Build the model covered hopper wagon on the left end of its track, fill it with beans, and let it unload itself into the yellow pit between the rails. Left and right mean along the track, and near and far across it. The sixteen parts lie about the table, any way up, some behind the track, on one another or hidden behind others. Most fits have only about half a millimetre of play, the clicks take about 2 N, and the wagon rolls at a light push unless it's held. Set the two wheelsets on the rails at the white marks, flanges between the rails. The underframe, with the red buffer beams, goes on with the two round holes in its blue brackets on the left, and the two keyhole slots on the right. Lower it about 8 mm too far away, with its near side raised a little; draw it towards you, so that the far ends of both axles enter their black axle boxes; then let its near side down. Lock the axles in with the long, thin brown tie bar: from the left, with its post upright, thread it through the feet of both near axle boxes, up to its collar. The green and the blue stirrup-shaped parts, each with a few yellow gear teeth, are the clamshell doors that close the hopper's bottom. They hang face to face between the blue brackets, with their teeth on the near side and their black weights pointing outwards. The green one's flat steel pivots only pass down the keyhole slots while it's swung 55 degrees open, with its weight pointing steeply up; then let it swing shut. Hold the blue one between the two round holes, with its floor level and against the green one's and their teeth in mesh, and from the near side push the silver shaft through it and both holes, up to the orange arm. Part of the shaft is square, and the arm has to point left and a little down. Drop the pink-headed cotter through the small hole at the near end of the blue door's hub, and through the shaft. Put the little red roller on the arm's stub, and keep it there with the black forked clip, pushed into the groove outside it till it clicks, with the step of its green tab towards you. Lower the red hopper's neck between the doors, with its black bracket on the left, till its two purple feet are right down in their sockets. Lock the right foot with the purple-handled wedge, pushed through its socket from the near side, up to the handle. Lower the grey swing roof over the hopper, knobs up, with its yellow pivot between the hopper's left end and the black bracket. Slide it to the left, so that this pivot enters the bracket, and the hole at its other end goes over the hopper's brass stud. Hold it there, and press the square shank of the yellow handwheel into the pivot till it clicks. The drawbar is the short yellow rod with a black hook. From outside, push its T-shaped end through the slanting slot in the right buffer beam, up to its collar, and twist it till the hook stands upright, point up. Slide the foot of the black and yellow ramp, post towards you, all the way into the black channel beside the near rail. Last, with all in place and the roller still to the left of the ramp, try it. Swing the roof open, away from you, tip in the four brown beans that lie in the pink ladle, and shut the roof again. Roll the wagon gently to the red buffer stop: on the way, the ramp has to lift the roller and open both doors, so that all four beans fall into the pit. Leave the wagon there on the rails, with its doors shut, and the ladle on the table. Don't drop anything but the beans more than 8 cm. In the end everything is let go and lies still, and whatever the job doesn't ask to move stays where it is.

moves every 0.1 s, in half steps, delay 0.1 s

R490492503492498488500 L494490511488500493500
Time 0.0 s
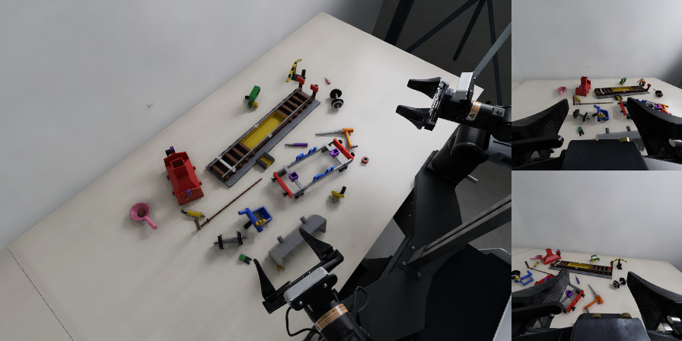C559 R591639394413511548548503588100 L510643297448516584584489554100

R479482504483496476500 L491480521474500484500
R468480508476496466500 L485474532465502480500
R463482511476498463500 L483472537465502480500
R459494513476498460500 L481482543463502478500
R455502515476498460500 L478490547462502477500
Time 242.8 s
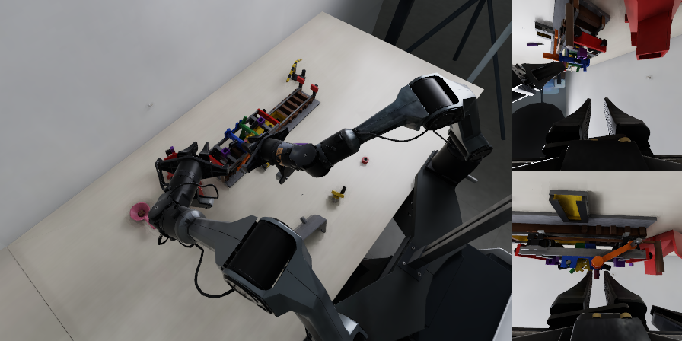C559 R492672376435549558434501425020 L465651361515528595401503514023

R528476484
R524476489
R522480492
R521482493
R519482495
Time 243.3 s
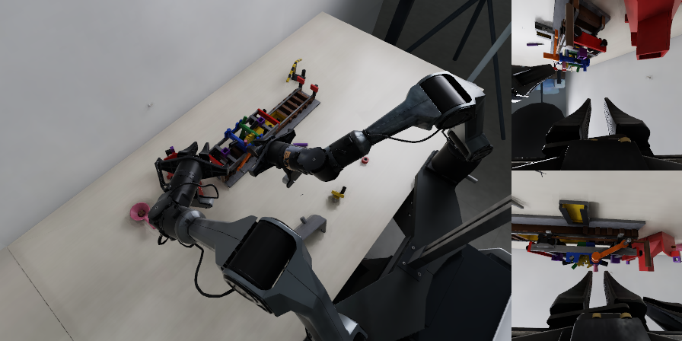C559 R496669372435549558434501425020 L465651361515528595401503514023

R519482495
R519482495
R515486497
R513488500
R510490503
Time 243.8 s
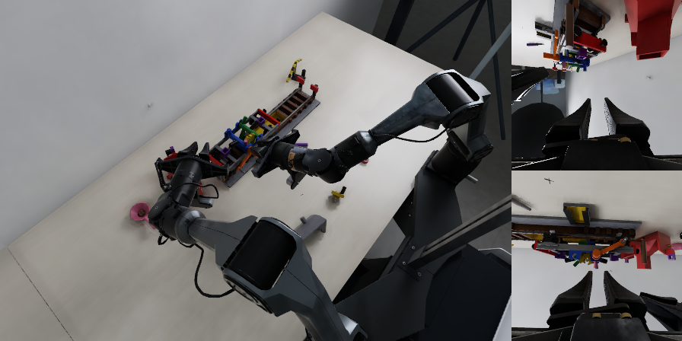C559 R498667371435549558434501425020 L465651361515528595401503514023

R509492505
R507492503
R507492503
R505492504
R503494502
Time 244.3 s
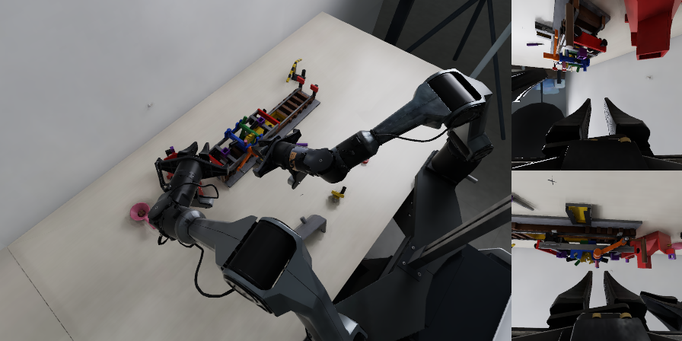C559 R499667371435549558434501425020 L465651361515528595401503514023

hold
hold
hold
hold
R513504526489512504536
R524508553480524509536
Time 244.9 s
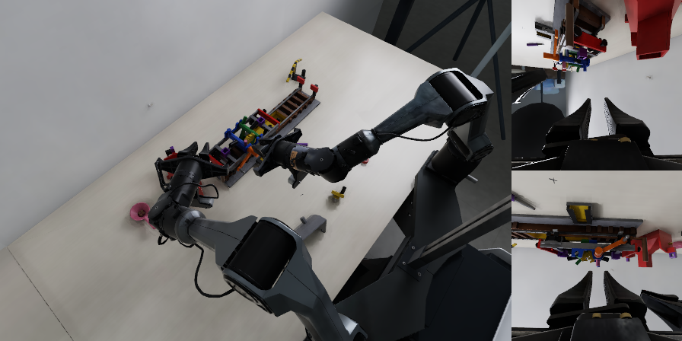C559 R499666371436549559433500426034 L465651361515528595401503514023

R536514570474534510522
R540520581471540508500
R546524577472540506500
R548524572471540505500
R550524568472540506500
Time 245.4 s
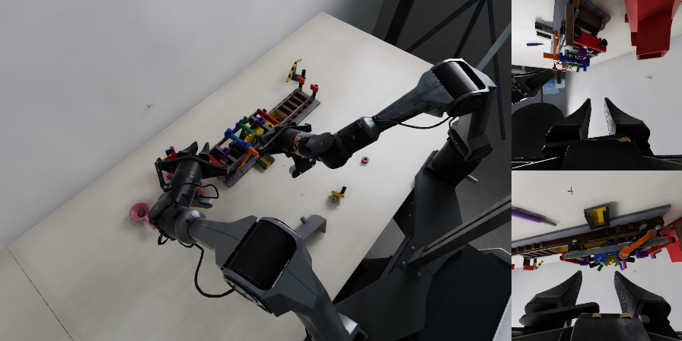C559 R508670385449557564417484447056 L465651361515528595401503514023

R553524565472542506500
R554526561472542506500
R555526559473542504500
R556524555475542506500
R558524552475544506500
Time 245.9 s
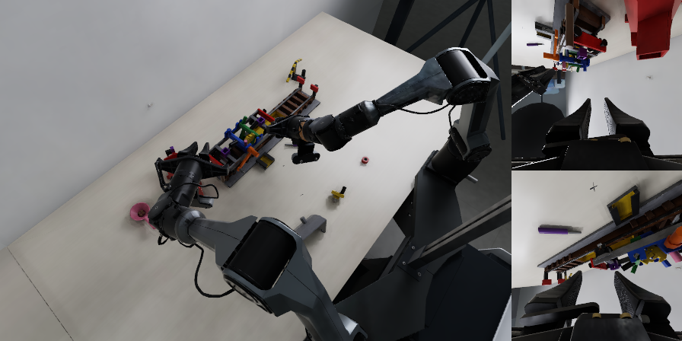C559 R518674396465568565406474477056 L465651361515528595401503514023

R559524547477544507500
R559524545477544507500
R560524540477544507500
R561524539477544507500
R562522534477544507500
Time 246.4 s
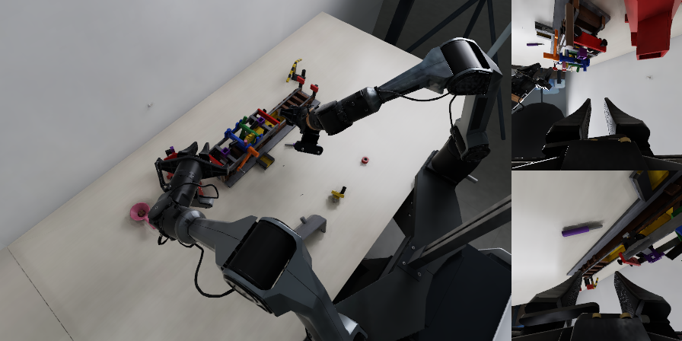C559 R530678404482577561406469511056 L465651361515528595401503514023

R560522530478544508500
R560522527478544508500
R560522525478546508500
R558520521479546507500
R557520518479546507500
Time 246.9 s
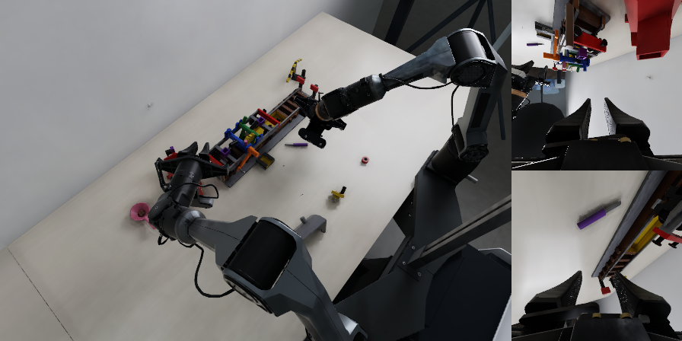C559 R542682410496585553416468544056 L465651361515528595401503514023

R557520515481546508500
R557520512481546508500
R557518509481546508500
R555518505482546506500
R554516502482546506500
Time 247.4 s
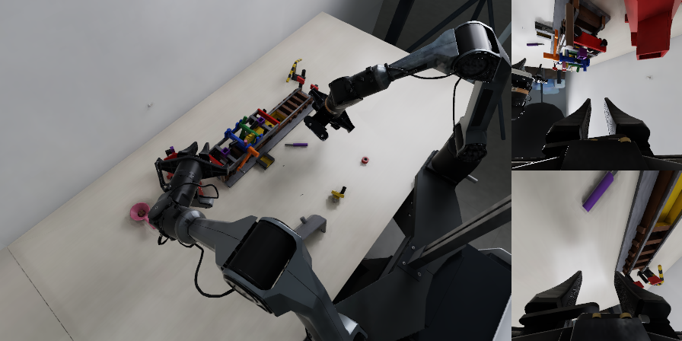C559 R554685412507591541436472571056 L465651361515528595401503514023

R553516501482548506500
R551516497482548506500
R549516496482548506500
R548514495483548505500
R546514493483548505500
